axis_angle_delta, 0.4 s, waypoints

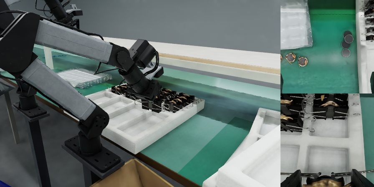R 259 -255 121, 68 3 -73, 7 -100 2, 56. L 273 270 323, 49 -2 -87, 0 -100 2, 98. Camera -288 -689 400, 70 63 -35, 67 -74 0

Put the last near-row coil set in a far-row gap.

right position: 7.1 -0.2 2.7; rotation: 0.09 -0.74 -0.67 8.4; gripper: 4.5
left position: 0.0 0.0 0.0; rotation: -0.16 -0.98 -0.14 0.1
